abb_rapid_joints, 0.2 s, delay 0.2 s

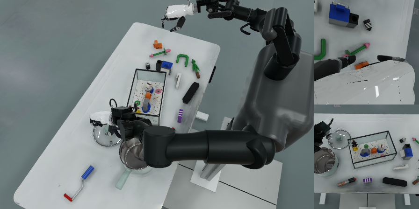R joints 22 -48 75 80 -115 19 13, 485 -347 203, 28 44 -85, 90 20 39, 37, tips -29 95 192, -31 166 205, -32 117 142, -51 122 141, -69 129 139. L joints -87 23 33 -63 85 -4 16, 536 248 84, 14 29 -95, 86 -51 -3, 41, tips 11 93 200, 12 164 210, 20 115 147, 38 118 146, 56 125 146. Camera 148 525 1002, 21 -46 -86, -91 -41 0
T_ROB_R: MoveAbsJ [22.1,-48.0,75.2,79.8,-115.1,18.6,13.0], vmax, fine, tool0;
T_ROB_R: g_MoveTo 37.3;
T_ROB_R: Set_thumb [-29.5,95.2,192.1];
T_ROB_R: Set_index [-30.8,165.6,205.4];
T_ROB_R: Set_middle [-32.4,117.3,141.5];
T_ROB_R: Set_ring [-51.4,122.2,141.1];
T_ROB_R: Set_little [-69.1,129.3,139.0];
T_ROB_L: MoveAbsJ [-86.8,23.1,32.6,-63.0,85.3,-4.0,16.2], vmax, fine, tool0;
T_ROB_L: g_MoveTo 41.3;
T_ROB_L: Set_thumb [11.4,92.9,199.8];
T_ROB_L: Set_index [11.8,164.0,210.1];
T_ROB_L: Set_middle [20.1,115.4,146.9];
T_ROB_L: Set_ring [38.4,117.9,146.2];
T_ROB_L: Set_little [56.4,125.1,146.2];

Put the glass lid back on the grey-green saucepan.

T_ROB_R: g_MoveTo 39.8;
T_ROB_R: Set_thumb [-29.5,96.0,192.1];
T_ROB_R: Set_index [-30.8,164.9,205.3];
T_ROB_L: MoveAbsJ [-85.8,21.4,31.8,-60.7,85.1,-2.7,13.2], vmax, fine, tool0;
T_ROB_L: g_MoveTo 49.2;
T_ROB_L: Set_thumb [11.4,93.1,199.8];
T_ROB_L: Set_index [11.8,163.8,210.0];
